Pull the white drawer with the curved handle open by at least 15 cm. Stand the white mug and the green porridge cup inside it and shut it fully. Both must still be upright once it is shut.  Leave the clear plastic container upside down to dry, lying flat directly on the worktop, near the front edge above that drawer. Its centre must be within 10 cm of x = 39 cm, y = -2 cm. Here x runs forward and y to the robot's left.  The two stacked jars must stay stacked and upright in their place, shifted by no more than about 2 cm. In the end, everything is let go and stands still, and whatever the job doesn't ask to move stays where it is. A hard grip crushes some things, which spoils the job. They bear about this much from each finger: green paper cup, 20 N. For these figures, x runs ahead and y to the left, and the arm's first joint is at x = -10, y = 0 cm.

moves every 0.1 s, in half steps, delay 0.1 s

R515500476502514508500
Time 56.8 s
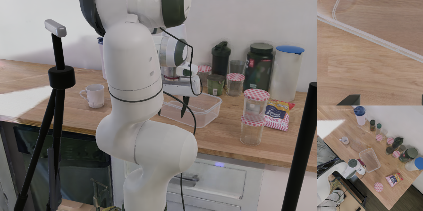C527 R513644515500600499597500475083e491525411

R529500452502528517500
R543498430505540523500
R550492416506544526500
R548486408508544527500
R543484405508544527500
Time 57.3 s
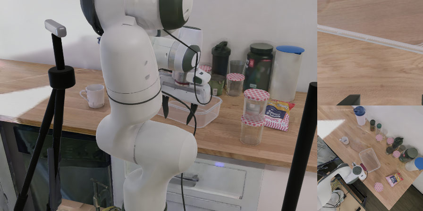C527 R521646506486599502587513453083e492526407

R537482406508544527500
R536482408508544527500
R535484410508544527500
R535484410510544528500
R534486412510544528500
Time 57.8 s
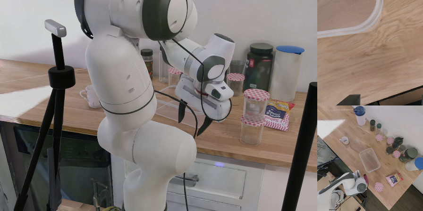C527 R530645490472595511567528431083e489527397

R534486413509544530500
R530488421509544530500
R527490426510546528500
R522496435510546528500
R517502439510546528500
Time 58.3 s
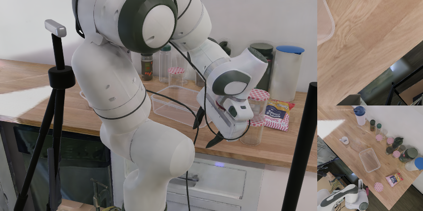C527 R538646475461589524538539416083e487528391

R511508447509546530500
R507514454509546530500
R502522462509548530500
R498528470509548530500
R495538477506548531500
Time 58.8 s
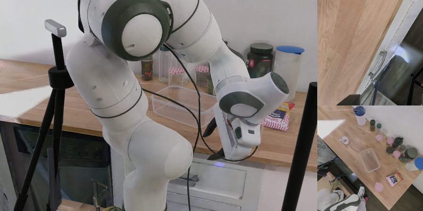C527 R541650466456580541505548412083e487528390

R493548480506548531500
R492558486504550530500
R491564488503550529500
R489570492504548527500
R486574492504548527500
